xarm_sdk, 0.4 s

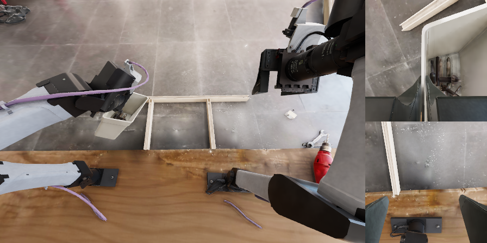R 272 -354 304, 48 1 -88, 0 -100 -1, 87. L 293 177 187, 65 21 -73, -33 -78 -52, 4. Camera 30 -103 618, 38 3 -92, 4 -100 -2
right.set_servo_cartesian([272.2, -353.7, 303.6, -179.3, -28.8, -0.4])
right.set_gripper_position(850)
left.set_servo_cartesian([293.1, 177.0, 187.5, -144.5, -25.7, -40.3])
left.set_gripper_position(35)

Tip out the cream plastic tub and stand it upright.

right.set_servo_cartesian([272.2, -353.7, 303.7, -179.3, -28.8, -0.4])
left.set_servo_cartesian([298.9, 142.4, 213.7, -139.7, -18.5, -62.8])
left.set_gripper_position(0)
